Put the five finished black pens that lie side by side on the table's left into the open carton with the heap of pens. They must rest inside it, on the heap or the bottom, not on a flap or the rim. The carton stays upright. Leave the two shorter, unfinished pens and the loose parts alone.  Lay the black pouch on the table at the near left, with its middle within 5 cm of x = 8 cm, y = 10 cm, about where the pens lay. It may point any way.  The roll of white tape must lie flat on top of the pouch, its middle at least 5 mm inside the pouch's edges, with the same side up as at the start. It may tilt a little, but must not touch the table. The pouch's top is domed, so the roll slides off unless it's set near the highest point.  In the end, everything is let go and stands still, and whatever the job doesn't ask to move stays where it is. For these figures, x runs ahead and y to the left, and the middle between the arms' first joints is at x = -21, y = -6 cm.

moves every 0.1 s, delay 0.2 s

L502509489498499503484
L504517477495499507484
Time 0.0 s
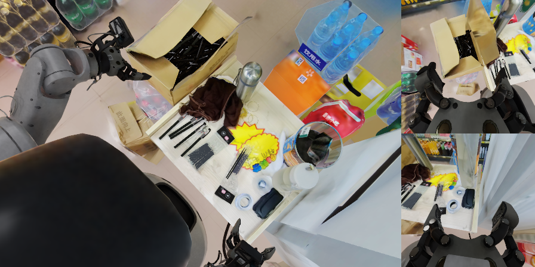C579 R544738223559526577579500439121e477673121 L458704347567561542551502414121e378691254

L507521469494499508464
L507521469494499508472
L508522468494499508484
L506513480497500505500
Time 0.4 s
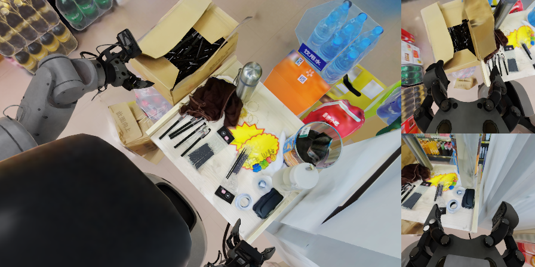C579 R544738223559526577579500439121e477673121 L459712337559571539554502416082e379691250

L508514480496500504477
L508521477495498506477
L511524471494499507486e500499495
L508515480496500504500e496498501
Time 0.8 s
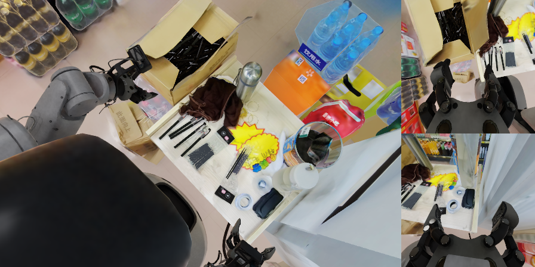C579 R544738223559526577579500439121e477673121 L462719329551578536556502417060e380691247

L509516482497501504482
L510523479496499506482
L514526474494499506489
L511515483496500503500
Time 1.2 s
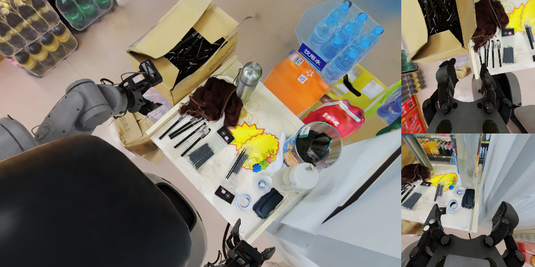C579 R544738223559526577579500439121e477673121 L465728321544584533557502418042e381691246

L512516485497500503487
L513523483497499505487
L517527477496500505492e511505502
L512516485497500503500e507504503
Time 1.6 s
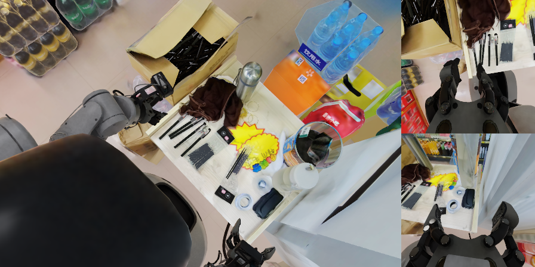C579 R544738223559526577579500439121e477673121 L469736314537588529558502419029e385692245

L513516487497501503491
L517522487498499504492
L520527482497499504495
L514517488497500502500
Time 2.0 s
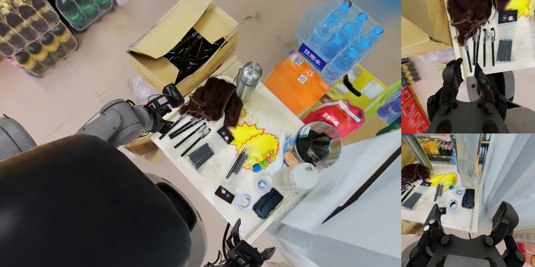C579 R544738223559526577579500439121e477673121 L475745308532591526559502419021e389694245

L514516491
L516519491499500502500
L516520489498500503500
L515515492
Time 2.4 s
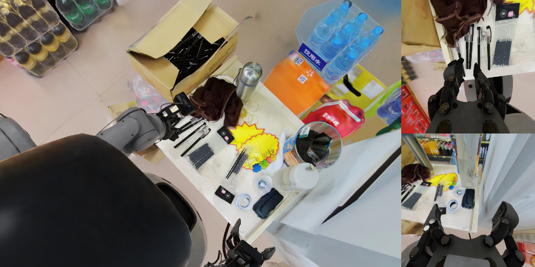C579 R544738223559526577579500439121e477673121 L481753304528593523559502420020e395696245

L511511494499500501500
L509509495
L508507497
L507506497
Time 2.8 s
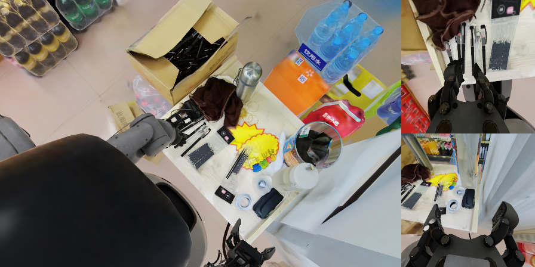C579 R544738223559526577579500439121e477673121 L485758301526594522560502420020e399697246

L506505498499500500500
L506504498
L505504498
L505504498
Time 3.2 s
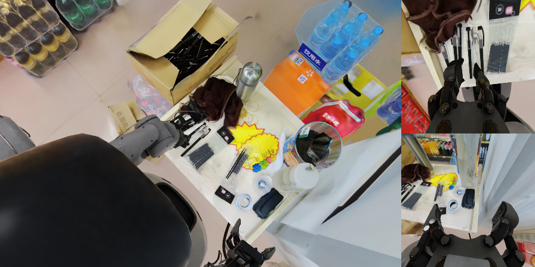C579 R544738223559526577579500439121e477673121 L487761301526594521560501420020e401697246

L505504498500500501500
L504502498
L503501498
hold
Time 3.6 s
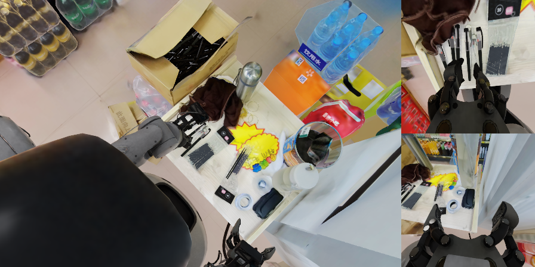C579 R544738223559526577579500439121e477673121 L488762300525594521560502420020e403697246

hold
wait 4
L500502500
L500504500
L501506500
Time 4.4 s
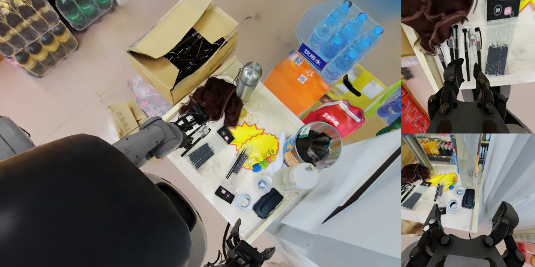C579 R544738223559526577579500439121e477673121 L489763300525594521560502420020e403697247

L501504501
L500504501
L501505501
L500506501
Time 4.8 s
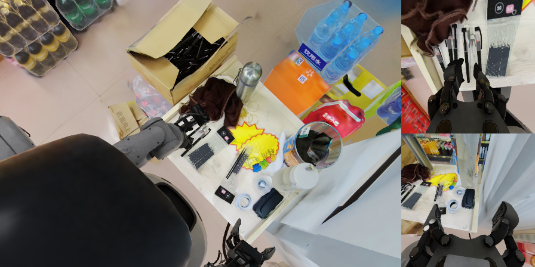C579 R544738223559526577579500439121e477673121 L489765300525594521560502420020e403698247

L500504501
L500504501
L500505501500501500500
L499505501
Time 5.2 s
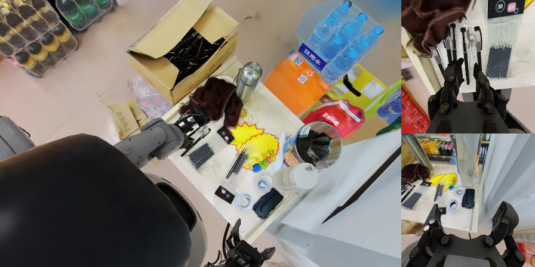C579 R544738223559526577579500439121e477673121 L489767300525594521559502420020e404698247

L499505502
L499506502
L499505501
L499503501
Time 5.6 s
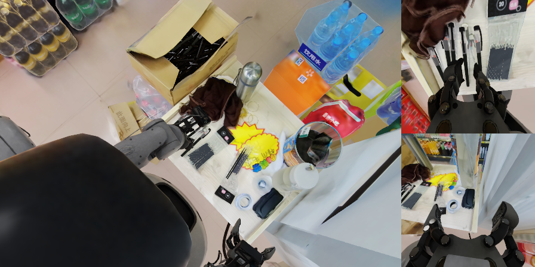C579 R544738223559526577579500439121e477673121 L489769300526594521559502419020e404698247

L499503502
L499503502
L499503502
L499503501
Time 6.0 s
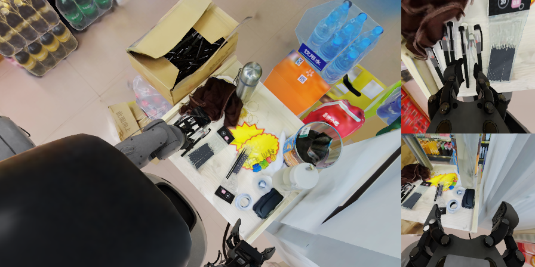C579 R544738223559526577579500439121e477673121 L489770300525594521559502419020e404698248

L499503501e497501505
L499503501e497501505
L500503501
L500503501
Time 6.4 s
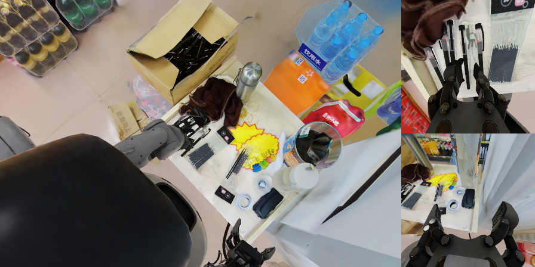C579 R544738223559526577579500439121e477673121 L489771300525595521559502419020e404698249

L500500500
L500500500
hold
hold
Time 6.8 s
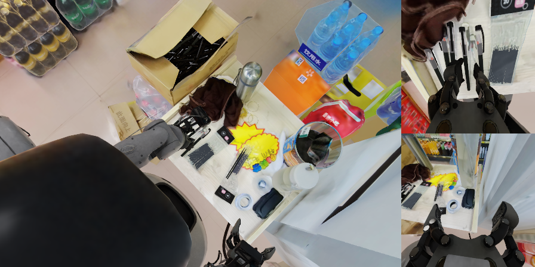C579 R544738223559526577579500439121e477673121 L490771300526594521559502419020e404698249

hold
L497500500500500500491
L496499501500500500491
L496499501500500500492
L497499502
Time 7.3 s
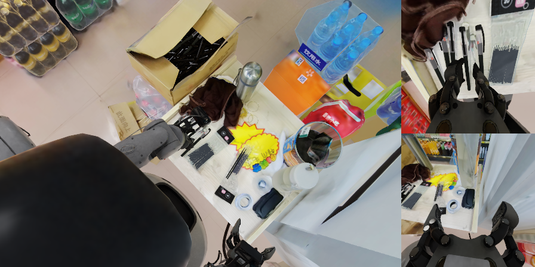C579 R544738223559526577579500439121e477673121 L489771300526594521559502419012e403698249

L497500501500500500490
L498500501500500500492
L499500501500500500493
L499500501500499500494
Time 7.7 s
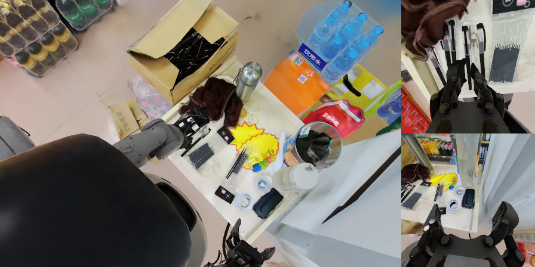C579 R544738223559526577579500439121e477673121 L489771300526594521559502419008e403698249

L499500501500499500494
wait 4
L493490494
L485480488
L474470489
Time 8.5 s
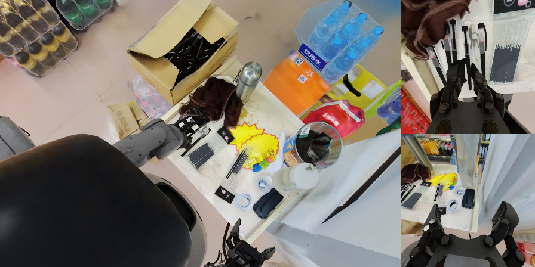C579 R544738223559526577579500439121e477673121 L487769300525594521560502420008e400697248

L466464491499499499494
L467471502499497499494
L469481512500497500494
L471484517500497500494
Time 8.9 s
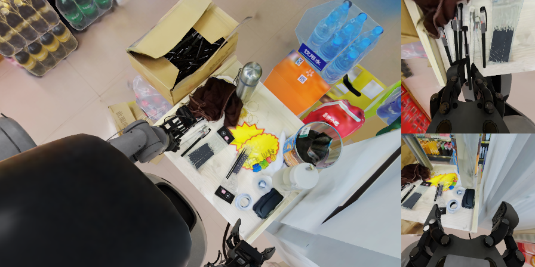C579 R544738223559526577579500439121e477673121 L476757297526594520561500421008e391694243

L482490510
L483491513500498500494
L478488517
L473485523500498500494
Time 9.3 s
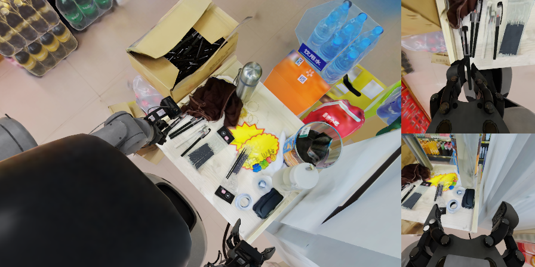C579 R544738223559526577579500439121e477673121 L467752302526594520564499423008e385691242

L483491514
L486492518
L484491523
L481488532501500500494
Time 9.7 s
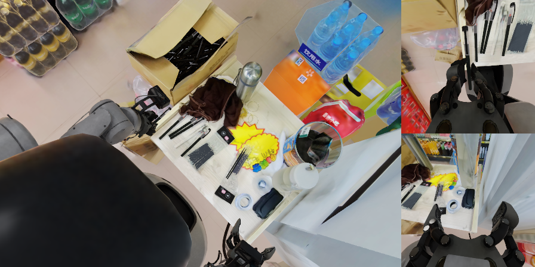C579 R544738223559526577579500439121e477673121 L459748308526595520565498424008e382690244

L489492520
L492493523501501499494
L493492529499503499494e492502531
L490491538500502500494e490501540
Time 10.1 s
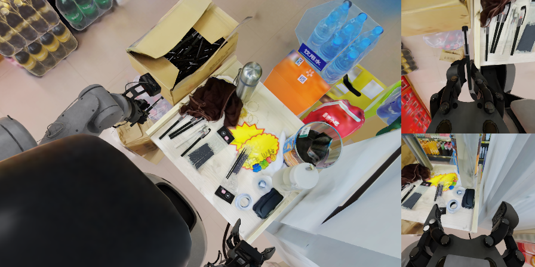C579 R544738223559526577579500439121e477673121 L454744317527594519564497423008e380691250

L494494525
L503496523501502500494
L512497527499503500494e503501540
L515494536500503500494e503499549
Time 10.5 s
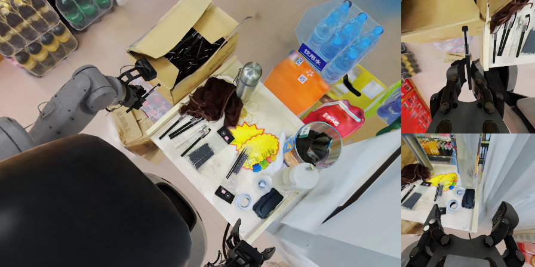C579 R544738223559526577579500439121e477673121 L452742328528594518562497421008e378691263

L520497532501504500494
L526499527500504500494
L529499524500504500494e515496541
L518498516e501491533
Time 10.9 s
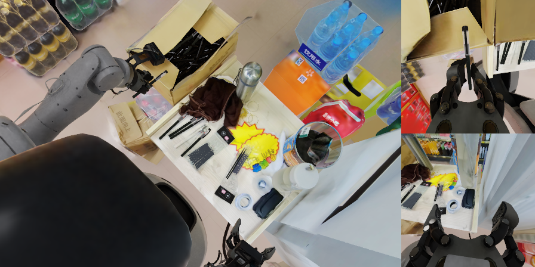C579 R544738223559526577579500439121e477673121 L459741341529594516558496419008e381691277

L516499516500502500494
L524501519499503500494
L530498524500503500494e521493534
L519498515e508490527
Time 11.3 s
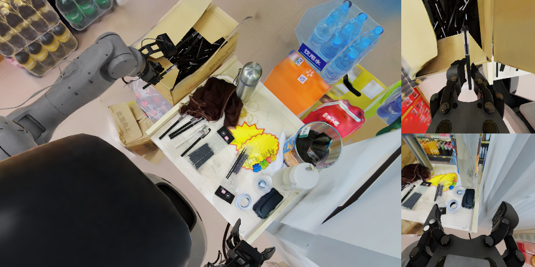C579 R544738223559526577579500439121e477673121 L467741349530594515556496417008e386690289

L517499517501502500494
L523501520500503500494
L529499524
L520498515500502500494e513489522
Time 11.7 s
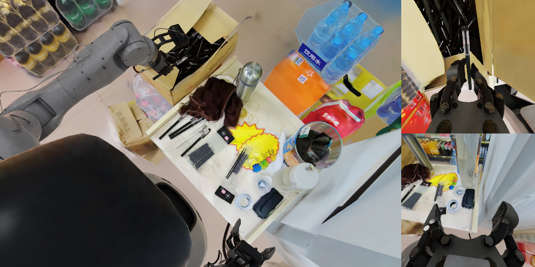C579 R544738223559526577579500439121e477673121 L476741356530594514553496415008e392687299

L520498514e513487522
L522500522500503501494
L529499524500503499494
L519499515
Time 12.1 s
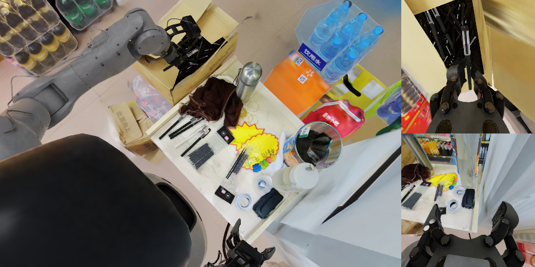C579 R544738223559526577579500439121e477673121 L485741364530595512551495414007e401685307

L513510507
L511520505500502500494e512495506
L511522503e512495506
L508517504
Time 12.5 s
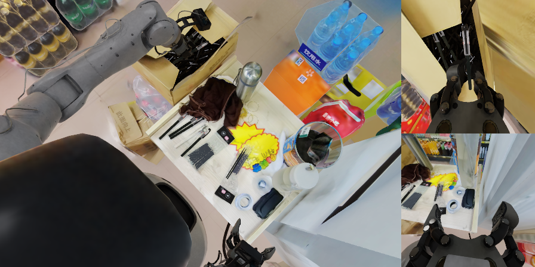C579 R544738223559526577579500439121e477673121 L492745368532594512549494413007e409683311

L506510502
L504508500
L502509500
L501509499
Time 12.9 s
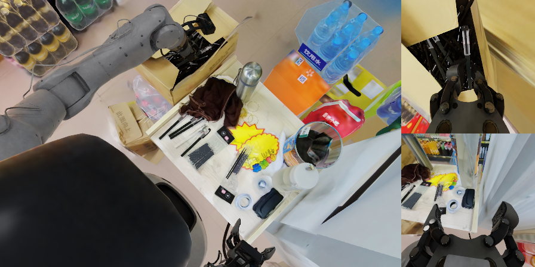C579 R544738223559526577579500439121e477673121 L494750369532594512549494413007e412682311

L501507499
L502506499
L502506499
L502506499
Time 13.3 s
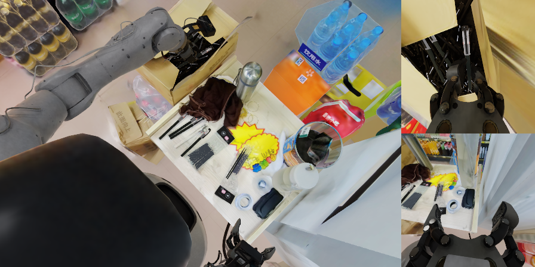C579 R544738223559526577579500439121e477673121 L494753369532594512549494413007e413682311

L501506500
L501503500
hold
hold
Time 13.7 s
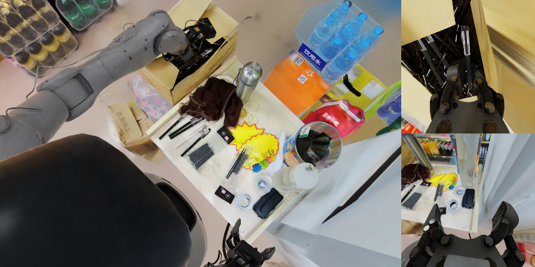C579 R544738223559526577579500439121e477673121 L494755369531594512549494413007e414683311

hold
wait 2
L501500500500500500514
L500500500500500500511
L500500500500500500507
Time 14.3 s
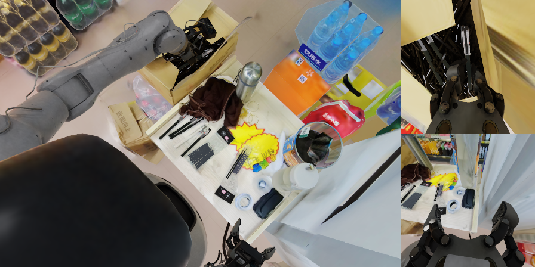C579 R544738223559526577579500439121e477673121 L494755369532594512549495413009e414683311

hold
hold
hold
hold
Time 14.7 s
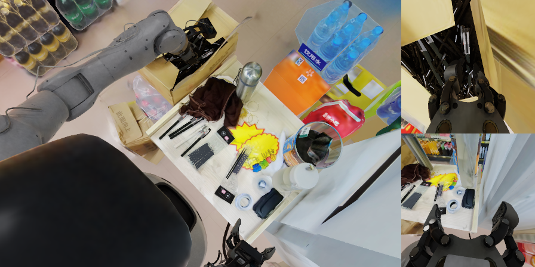C579 R544738223559526577579500439121e477673121 L494755369532594512548494413017e414683311

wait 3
L497486501
L495472503
L481465498
L467465490
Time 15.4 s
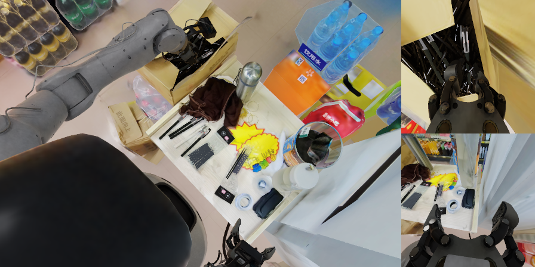C579 R544738223559526577579500439121e477673121 L494750369531594511548494413017e410682311

L464480483501499500500
L469492479502498500500
L470499474501498500500
L480499484e471493496
